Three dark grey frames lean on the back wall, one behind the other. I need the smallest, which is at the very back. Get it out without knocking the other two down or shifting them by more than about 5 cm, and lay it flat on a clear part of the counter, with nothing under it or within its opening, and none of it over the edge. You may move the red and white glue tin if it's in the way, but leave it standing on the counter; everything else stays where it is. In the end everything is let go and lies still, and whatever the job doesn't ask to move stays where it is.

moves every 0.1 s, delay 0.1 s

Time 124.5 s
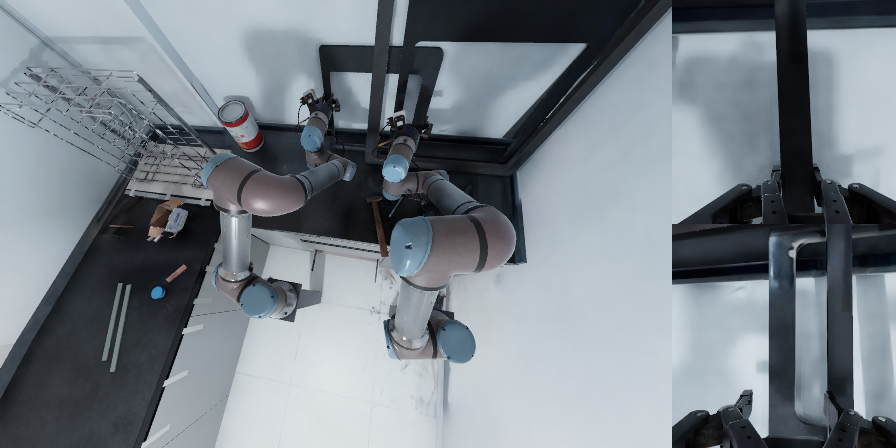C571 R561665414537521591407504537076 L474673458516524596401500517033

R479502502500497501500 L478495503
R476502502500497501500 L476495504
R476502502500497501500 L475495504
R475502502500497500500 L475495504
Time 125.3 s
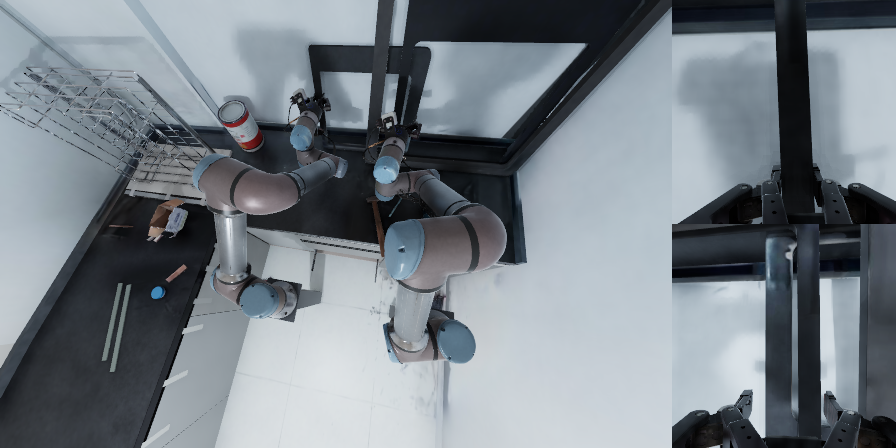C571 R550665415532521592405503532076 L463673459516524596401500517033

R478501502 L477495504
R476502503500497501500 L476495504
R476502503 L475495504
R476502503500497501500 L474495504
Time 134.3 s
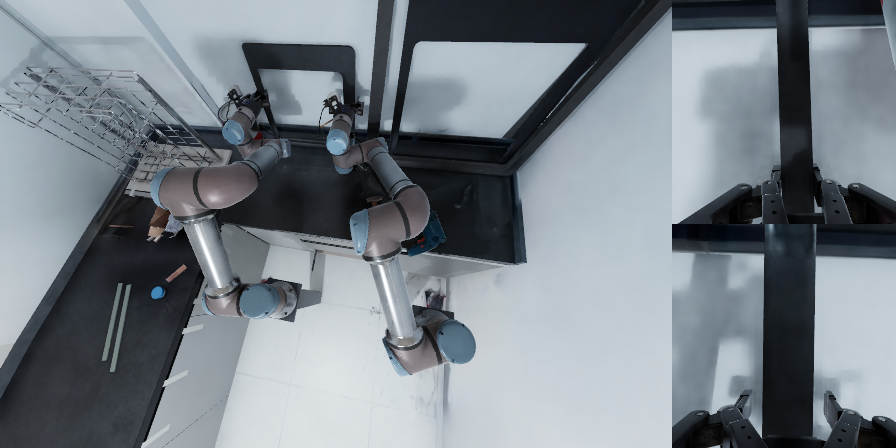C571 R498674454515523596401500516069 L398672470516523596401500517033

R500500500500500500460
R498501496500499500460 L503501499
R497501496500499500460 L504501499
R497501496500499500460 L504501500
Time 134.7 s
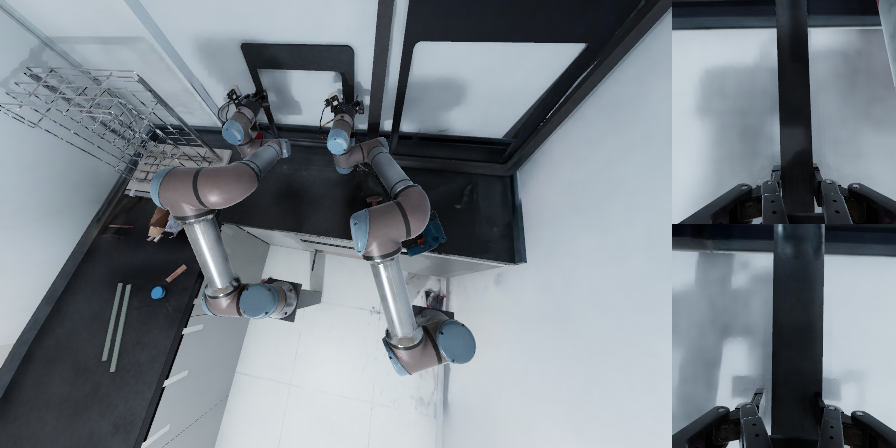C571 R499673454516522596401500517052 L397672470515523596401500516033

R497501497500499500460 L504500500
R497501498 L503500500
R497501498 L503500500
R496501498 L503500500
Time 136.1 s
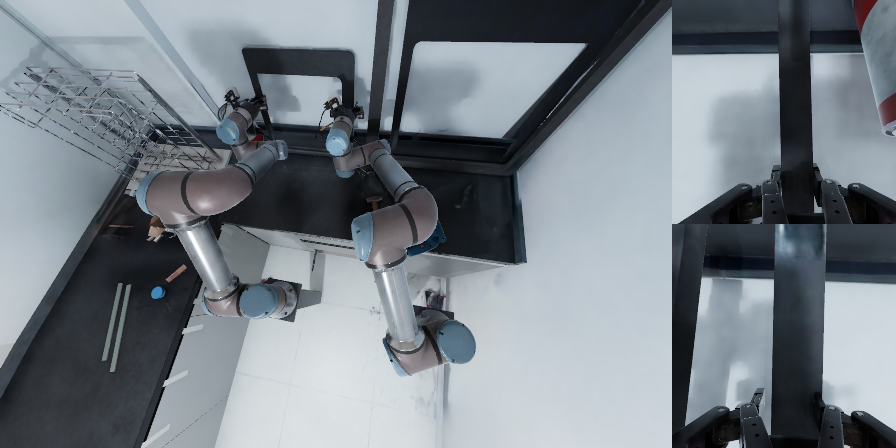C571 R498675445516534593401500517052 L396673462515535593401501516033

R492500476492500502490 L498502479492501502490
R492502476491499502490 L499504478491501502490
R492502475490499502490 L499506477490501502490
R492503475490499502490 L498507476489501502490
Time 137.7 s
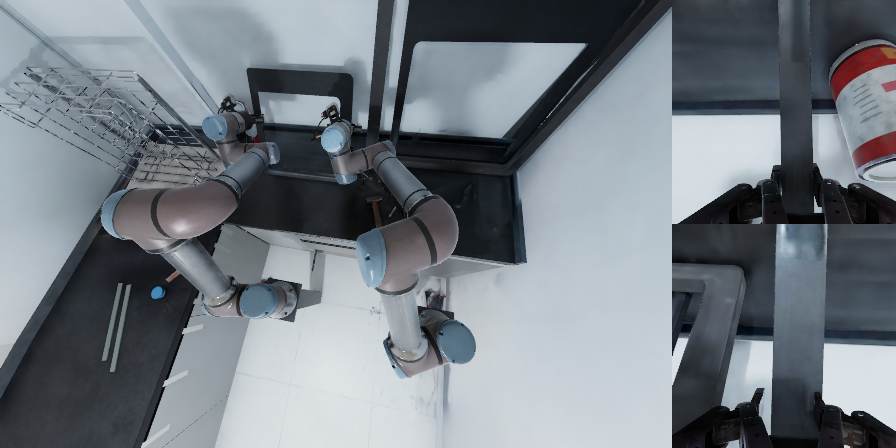C571 R495684425513563576401500517052 L393682443513563577401500516033

R493511480490500503490 L499516482489500502490
R493512480490500503490 L499517482489500502490
R493512479489500503490 L499517481489500502490
R494509483492500502490 L500514485491500501490
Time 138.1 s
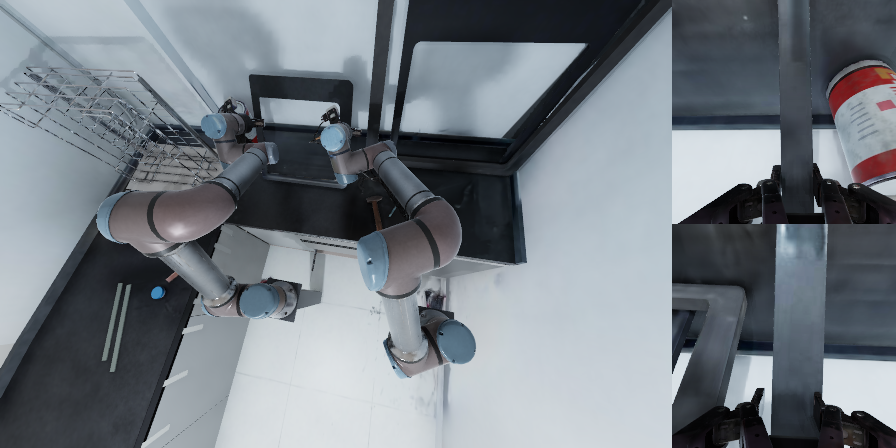C571 R494688421512570570401500517052 L392686439511570571401500516033

R494509484492500502490 L500514485491501501490
R494510485492500502490 L500515486490501501490
R494512484491499502490 L500517485490501501490
R494514484490499503490 L500519485489501501490
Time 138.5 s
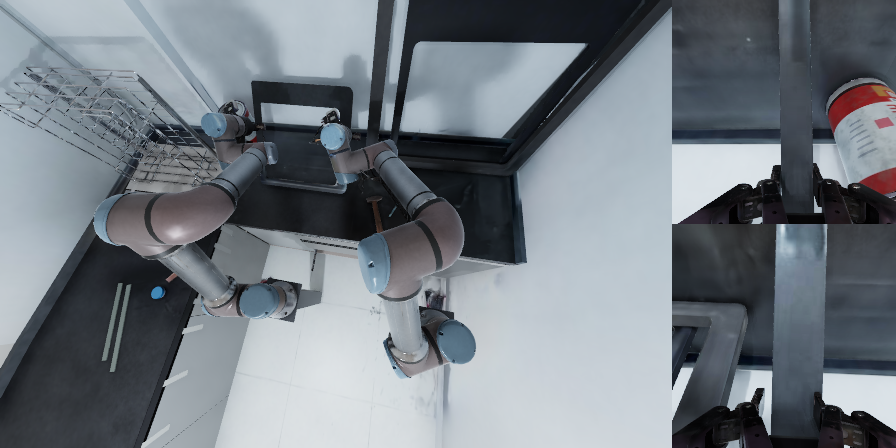C571 R494692417512575565401501517052 L391689435510575565401500516033

R494515484490499503490 L500519485489501501490
R494515483490499503490 L500519485489501502490
R494512486492500503490 L500515487491501501490
R494512486492500502490 L500516488491501501490
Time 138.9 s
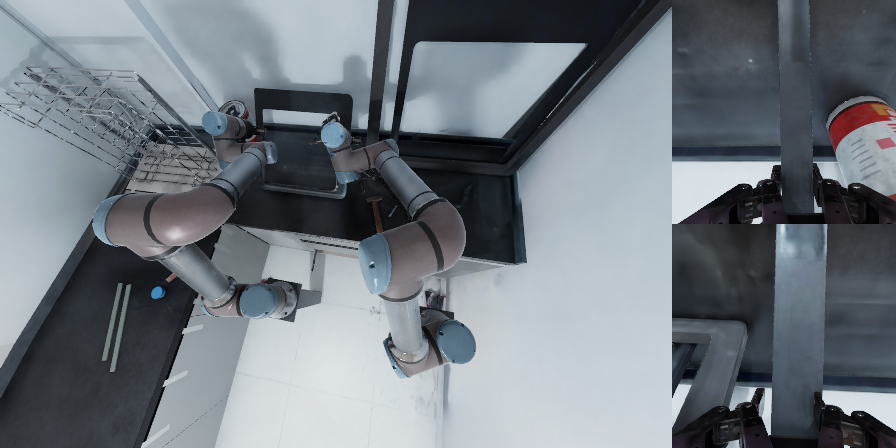C571 R493697414510581558401500516052 L391694432509581558401500516033

R495513487491500502490 L501517488491501501490
R495514487491500502490 L501518488490500501490
R495515488490500503490 L501520488490500502490
R495517488490500503490 L501521488489500502490
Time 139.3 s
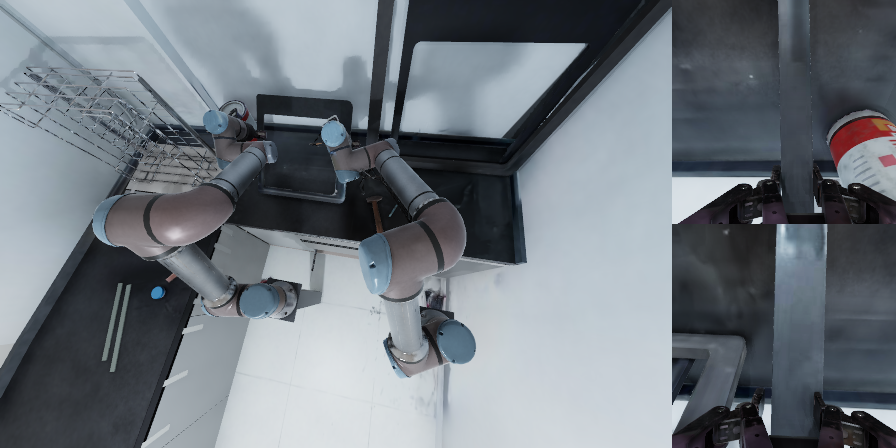C571 R492700410509585551401500517052 L390698429508585552401500516033

R495518488490500503490 L501523488489500502490
R495516489491500502490 L501521489490501501490
R495516490491500502490 L501521490490501501490
R495517490491500502490 L501521490490501501490
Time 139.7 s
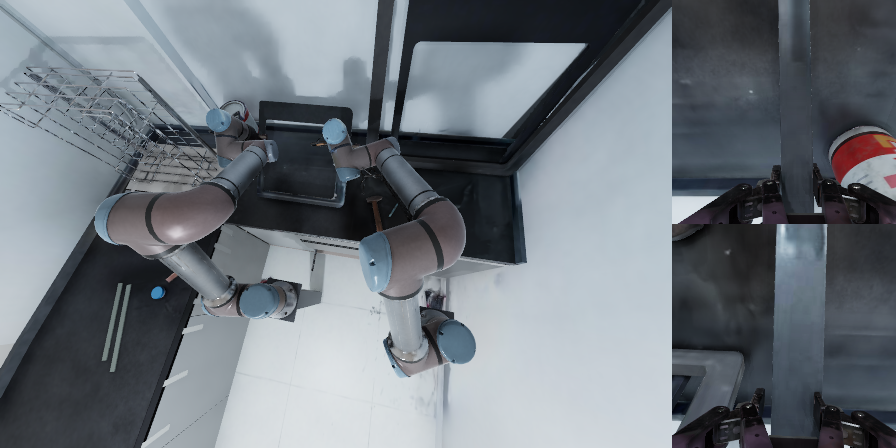C571 R492705408508590544401500517052 L390703426507589544401500516033

R495518490491500503490 L501522491490501501490
R495519490491500503490 L501523490490501501490
R495520491491500503490 L501524491489501501490
R495520491490500503490 L501524490489500501490
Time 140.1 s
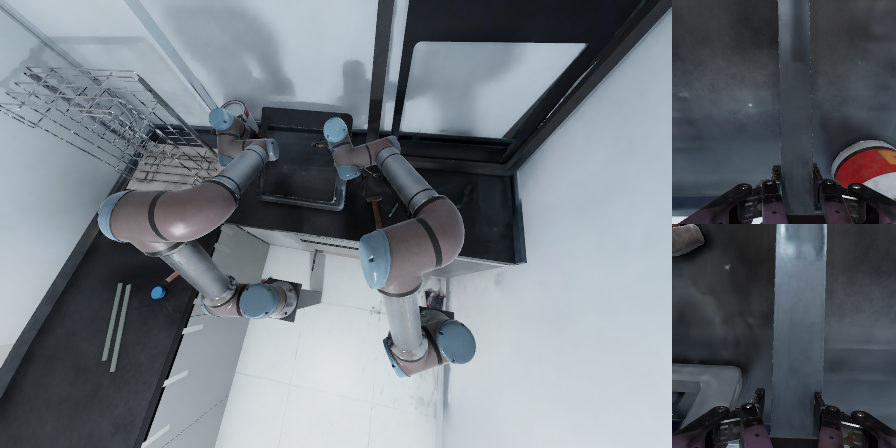C571 R491710405506593536401500517052 L389708424506593537401500516033

R495518492491500502490 L501523491490500501490
R496518492491500502490 L501523492490500501490
R496518493491500502490 L502523492490500501490
R496519493491500502490 L502524493490501501490
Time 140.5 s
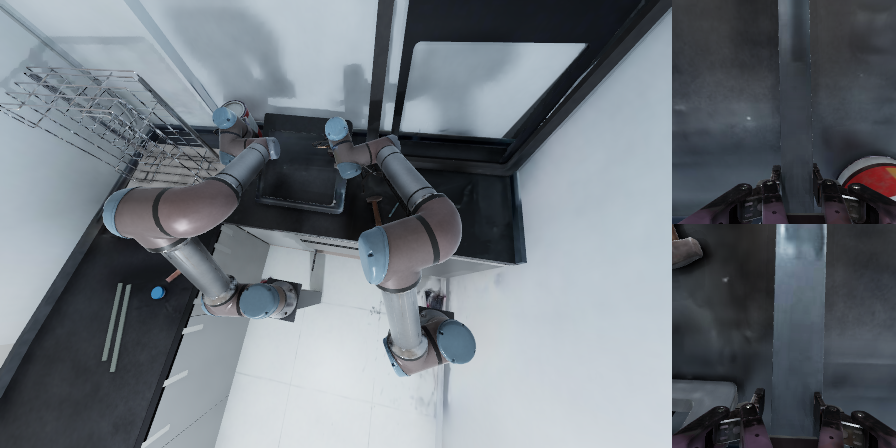C571 R491716403505596529401500517052 L389714422505596529401500516033

R496520493491500502490 L502525493489501501490
R496521493491500503490 L502525493489501501490
R496520493491500503490 L502524493490501501490
R496519494491500503490 L502523493490500501490
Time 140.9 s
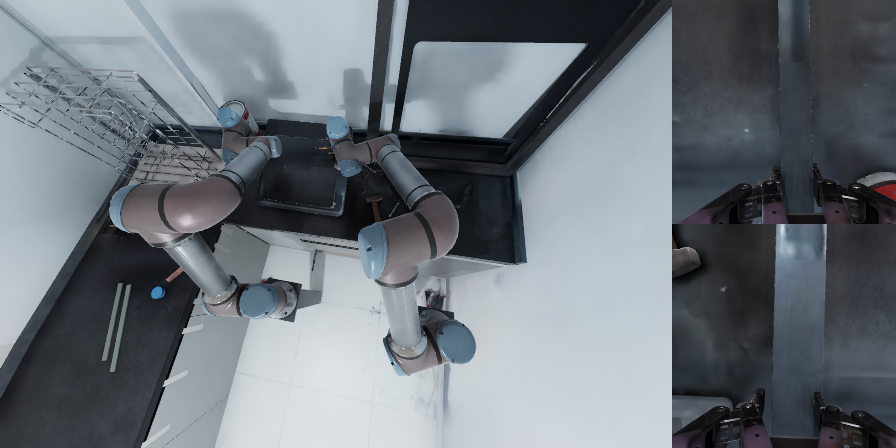C571 R491721401504598521401500517052 L389719420503598521401500516033

R496514496493500502490 L502518494492500501490
R496512497494500502490 L502517495493500501490
R496511497494500502490 L502515496493500501490
R496511498495500502490 L502515496494500501490
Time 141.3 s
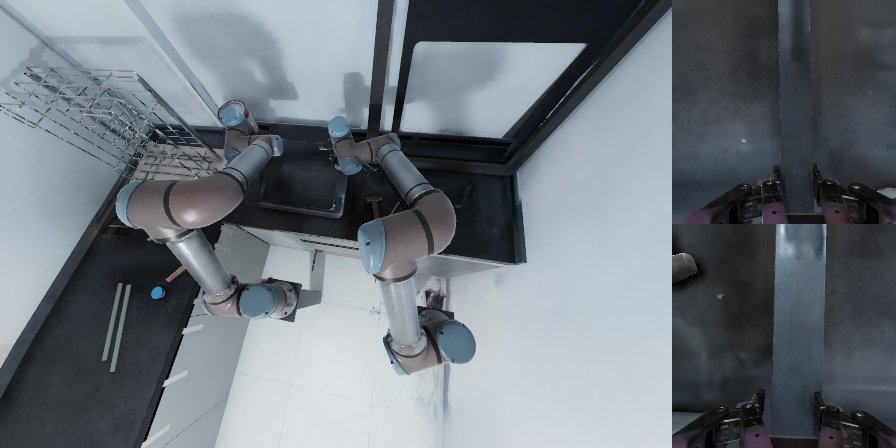C571 R491725400502599514401500517052 L389724419502599515401500516033

R496510498495500502490 L502515497494501501490
R496510498495500501490 L502514497494501500490
R497509498496500501490 L502513497494501500490
R497507499496500501490 L502512497495500500490
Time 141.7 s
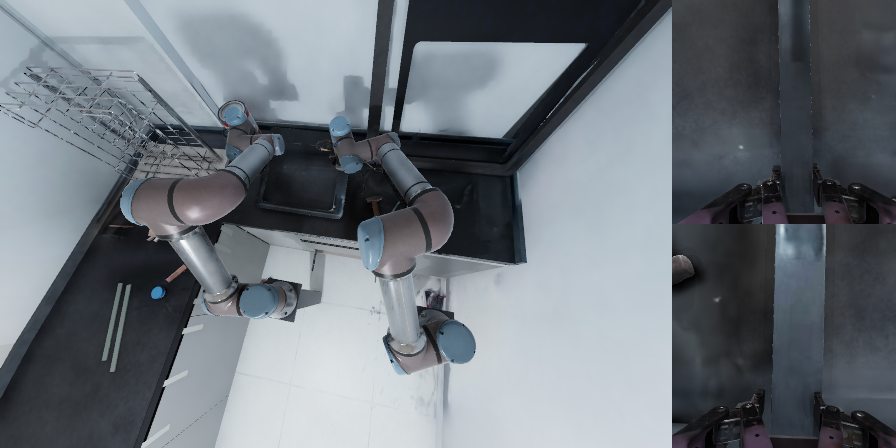C571 R490729400502600509401500517052 L388727419501599510401500516033

R497507499497500501490 L502511497495500500490
R497506499497500501490 L502510497496500500490
R497505499497500501490 L503509498496500500490
R497505499 L503508498496500500490
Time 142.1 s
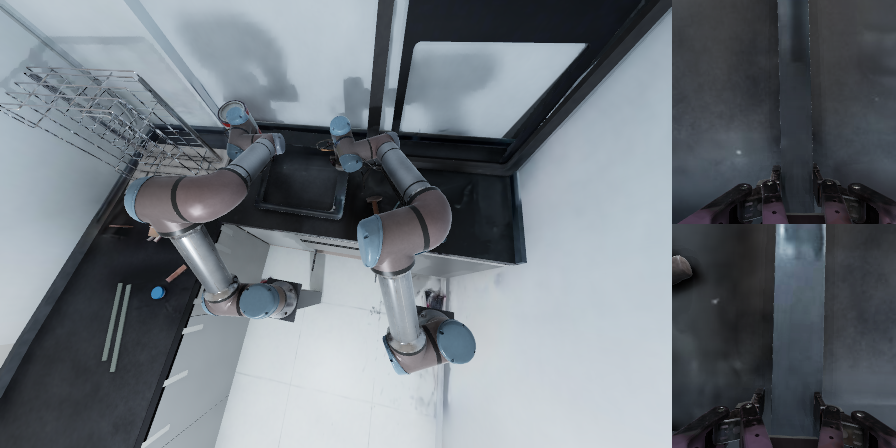C571 R490731399501600506401500517052 L388729418501600507401500516033

R497504499498500501490 L503507498497500500490
R497503499 L503507498497500500490
R497503499498500501490 L502506498
R497502499 L502506498497501500490
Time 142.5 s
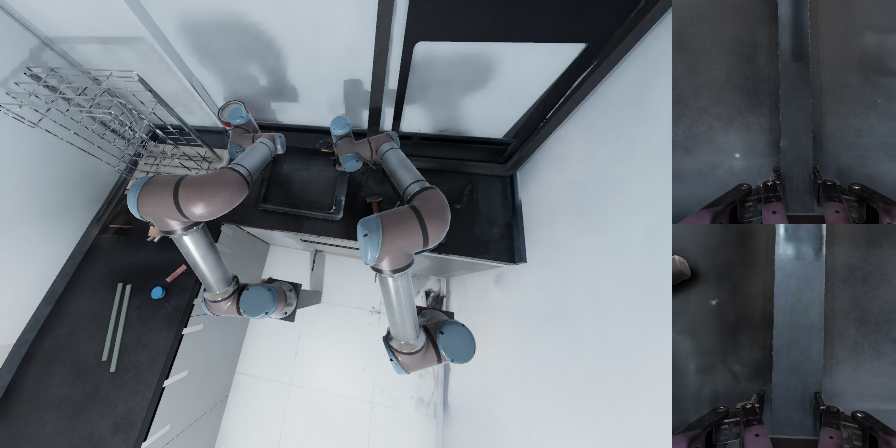C571 R490732399501600504401500517052 L388731418500600505401500516033

R497502500 L502506499
R497502500498500501490 L502505499
R497502500 L502505499498501500490
R497502500 L502505498
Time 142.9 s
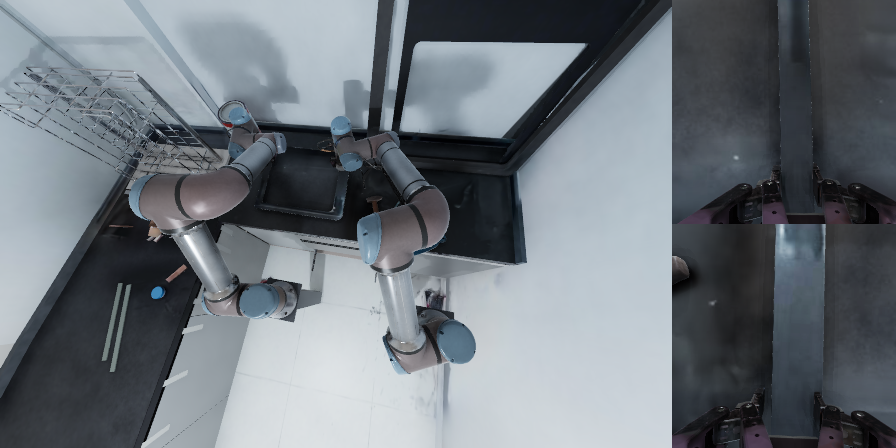C571 R490733399501600503401500517052 L388732418500600503401500516033

R497502500499500501490 L503505498497500500490
R497502500 L503505498
R497501500499500501490 L503505498
R497501500 L503505498
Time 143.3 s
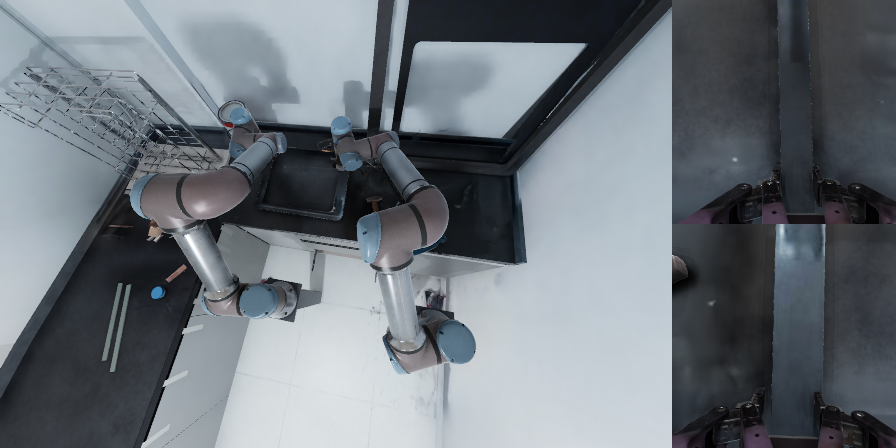C571 R490734399501600501401500517052 L388733418500600502401500516033

R497501500499500501490 L503505499
R497500500 L502504499
R497499500 L502503499
R496498500 L502502499
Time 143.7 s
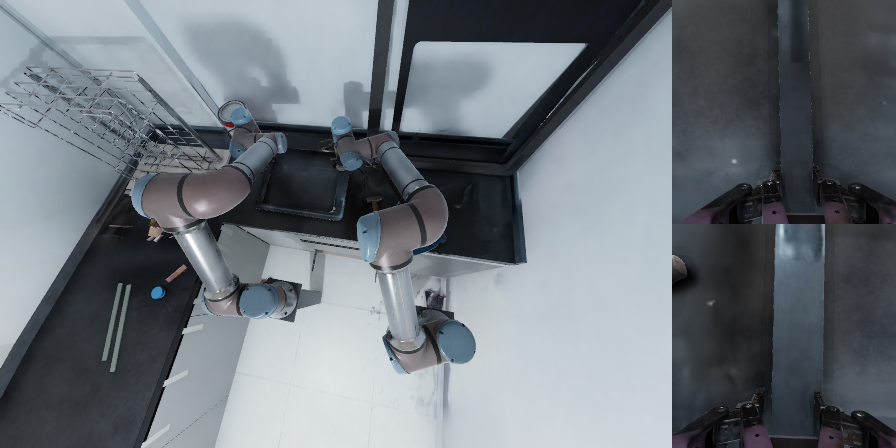C571 R490735398500600500401500517052 L388734417500600501401500516033

R496498500 L502501499
R496497500 L502501499
R496497500 L502501499
R496497500 L502501499
R497497500 L502501499
R497498500 L502502499
R496499500 L502503499
R496500500 L502504499
R496501500 L502505499
R496502500 L502505499
R497502500 L502506499
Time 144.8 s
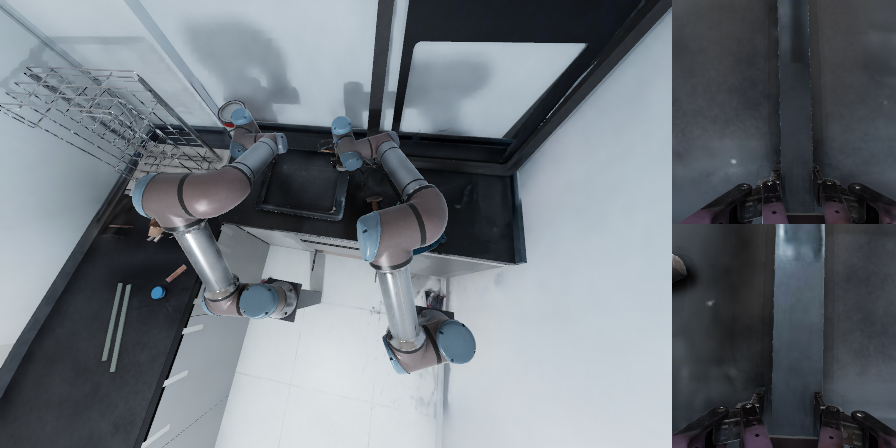C571 R490736399500600500401500517052 L388734418500600501401500516033

R497502500 L502506499
R497503500 L502506499
R497503500 L502506498
R497503500 L502506498
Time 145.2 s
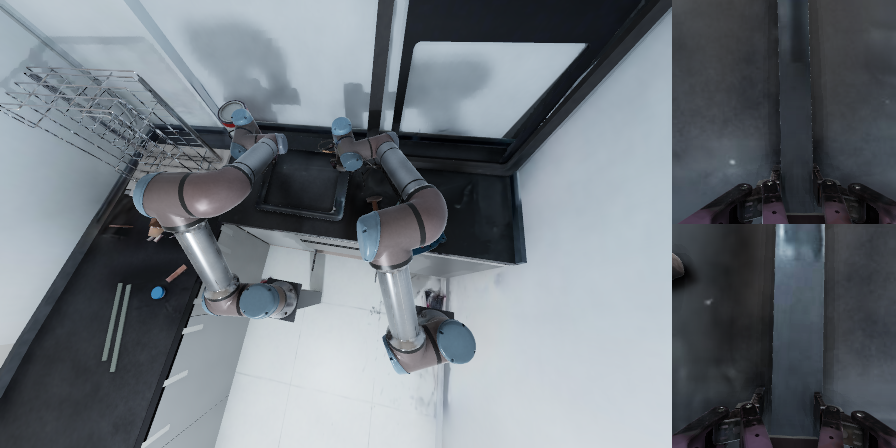C571 R490737399500600500401500517052 L388735418500600501401500516033

R497503500 L502506498
R497502500 L502506498
R497502500 L502506498
R497502500 L502506498
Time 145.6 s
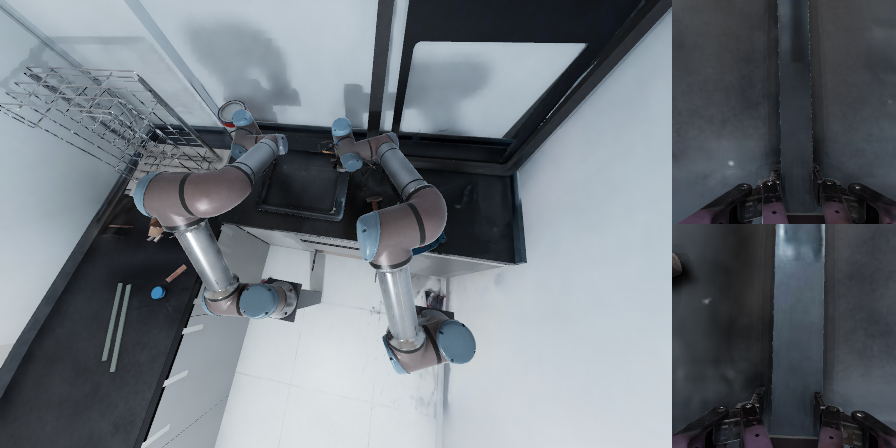C571 R490737399500600500401500517052 L388736418500600501401500516033

R497503500 L502506498
R497503500 L502506498
R496503500 L502506498
R496503499 L502506498
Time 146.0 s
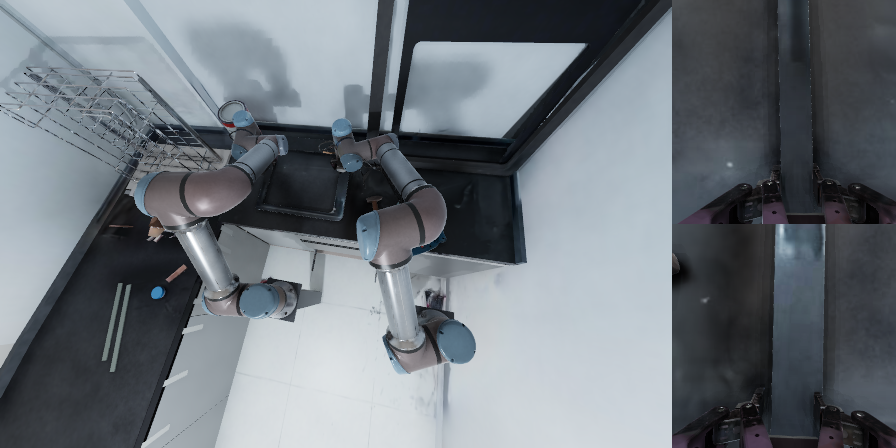C571 R490738399500600500401500517052 L388737418500600501401500516033

R500500500 L500500500
R500500500 L500500500
R501499499 L499500500
R501499499 L498500500
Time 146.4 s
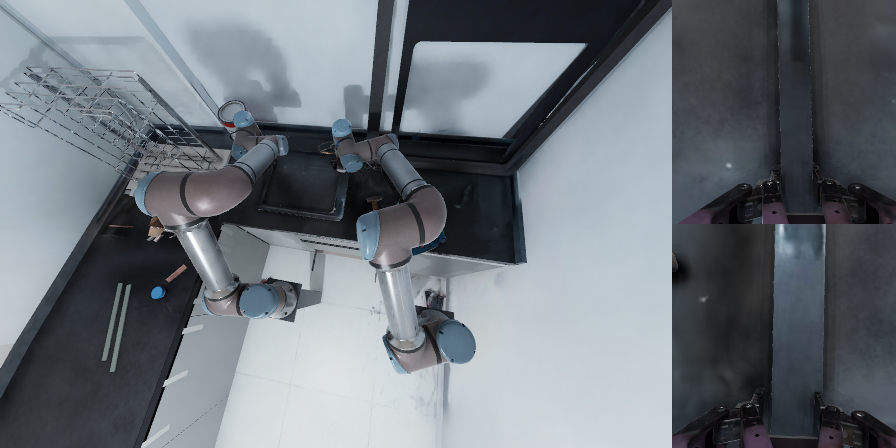C571 R490739399500600500401500517052 L388737418500600501401500516033

R502498499
R502498499
R502498498
R502498498
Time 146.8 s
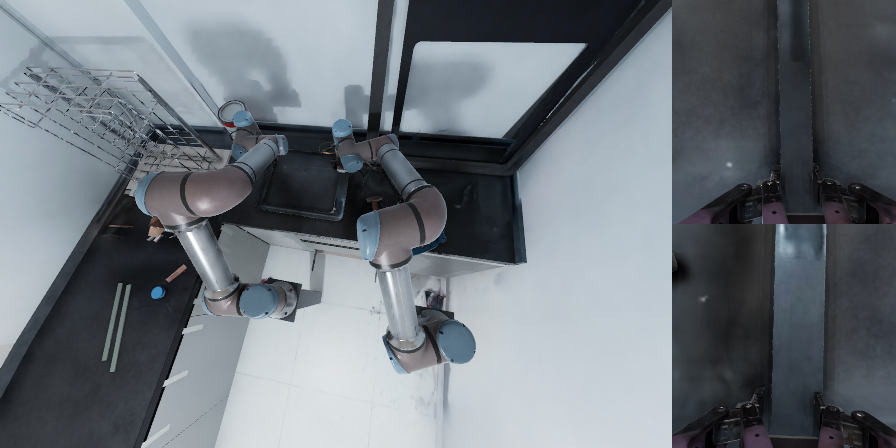C571 R490739399500600500401500517052 L388737418500600501401500516033

R501498499
R501498499 L498500500
R501498499 L498500500
R501498499500500499528 L498500500501500501529
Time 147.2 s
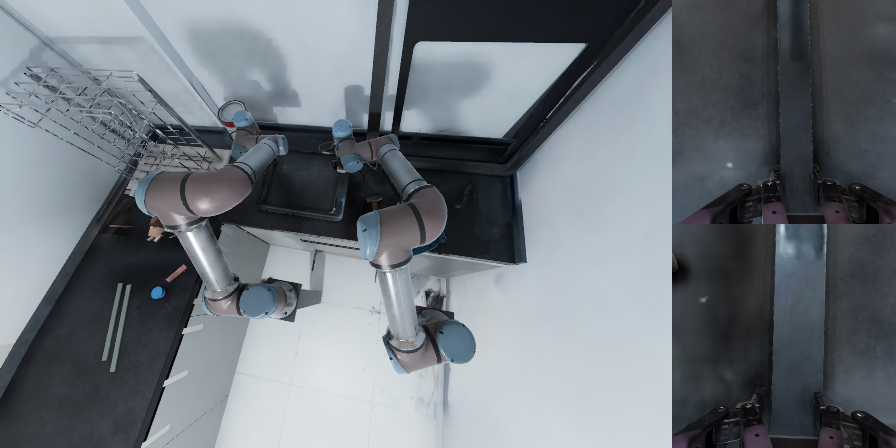C571 R490739399500600500401499517052 L388737418500600501401500516033

R501498499500500499528 L498500500501500501529
R501498499500500499528 L498500500501500501529
R501498499500500499528 L498500499500500501529
R501498500500500500528 L499500498500500500523
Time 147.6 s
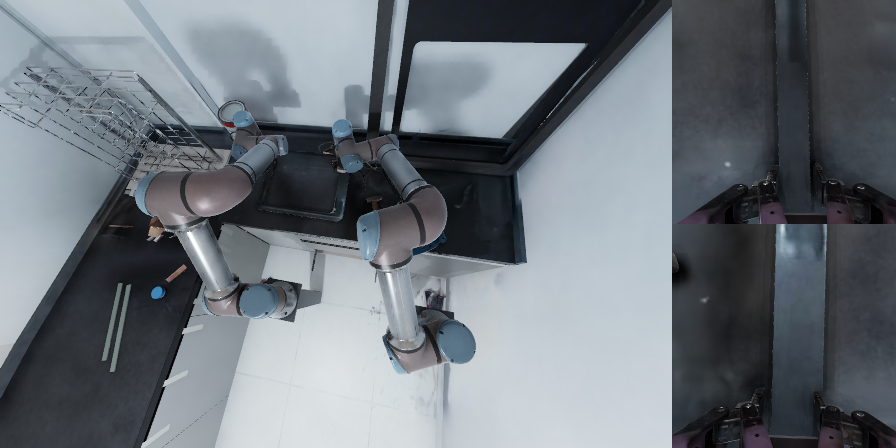C571 R491739398500600500401500517065 L388737418500600502401499516054

R500498500500500500514 L500500498499500500508
R500498500
R500498500
R500498500
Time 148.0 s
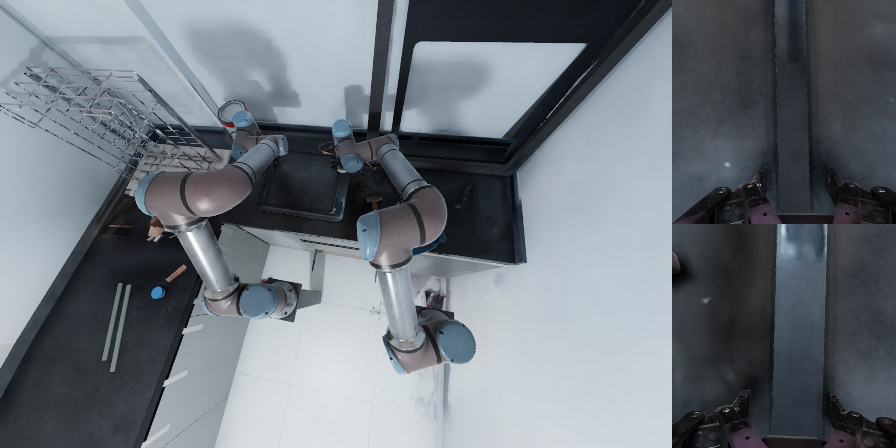C571 R491739398500600500401500516080 L388737418500600501401499516062

hold
hold
hold
hold
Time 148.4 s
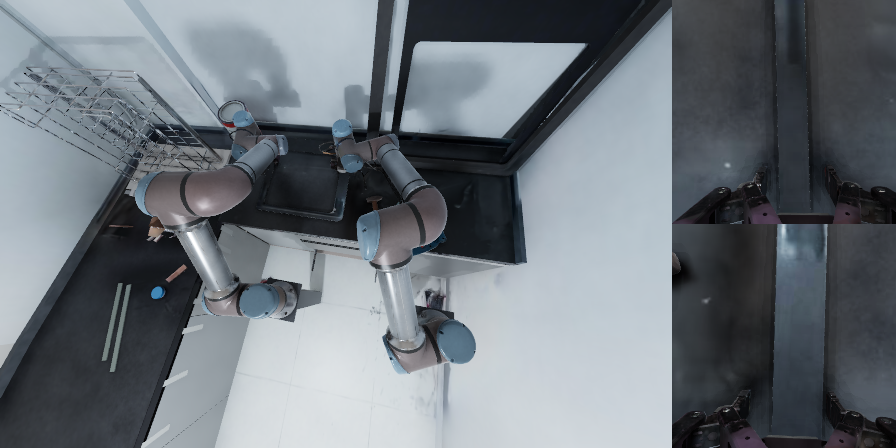C571 R491738398500600500401500516080 L388737418500600501401499516062

R500481500 L500483500
R500465500 L500465500
R499443497 L499442497
R499426495 L499425495
